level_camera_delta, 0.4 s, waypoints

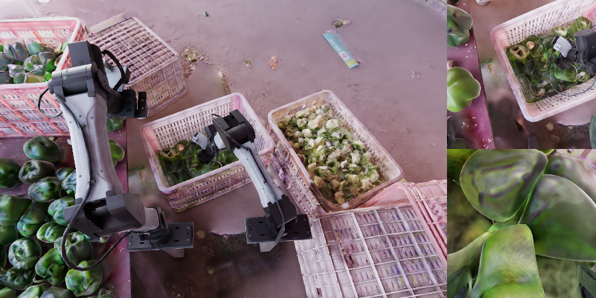R -119 1087 618, -48 84 26, 49 0 87, 77. L -278 537 444, -2 88 47, 100 1 3, 98. Camera 1202, -2 86 51, 100 2 0

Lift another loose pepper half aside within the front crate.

R518456488500500499501 L500500500
